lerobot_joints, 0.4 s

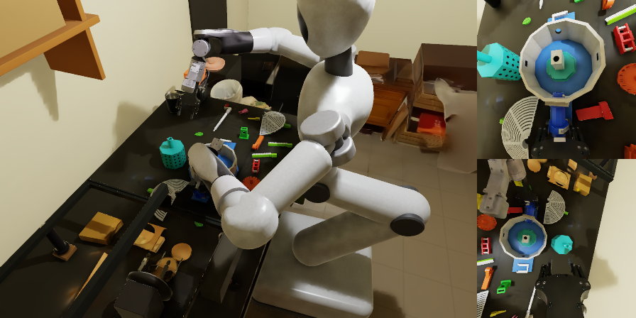R joints 90 29 -82 -73 17 30 68, 539 -30 253, 19 40 -89, 95 16 28, 44. L joints -64 55 89 -103 -14 40 -39, 418 172 41, 26 -24 -94, -97 -3 -25, 47. Camera 44 879 976, 21 -69 -69, -96 -29 0
{"right_j1.pos": 90.1, "right_j2.pos": 28.5, "right_j3.pos": -82.0, "right_j4.pos": -73.3, "right_j5.pos": 16.7, "right_j6.pos": 30.4, "right_j7.pos": 68.4, "right_grip.pos": 64, "left_j1.pos": -64.0, "left_j2.pos": 54.5, "left_j3.pos": 88.6, "left_j4.pos": -102.7, "left_j5.pos": -14.1, "left_j6.pos": 40.4, "left_j7.pos": -39.4, "left_grip.pos": 68}

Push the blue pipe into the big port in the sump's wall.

{"right_j1.pos": 90.1, "right_j2.pos": 28.5, "right_j3.pos": -82.0, "right_j4.pos": -73.3, "right_j5.pos": 16.7, "right_j6.pos": 30.4, "right_j7.pos": 68.4, "right_grip.pos": 64, "left_j1.pos": -69.8, "left_j2.pos": 47.8, "left_j3.pos": 90.2, "left_j4.pos": -89.8, "left_j5.pos": -17.0, "left_j6.pos": 37.2, "left_j7.pos": -56.1, "left_grip.pos": 5}
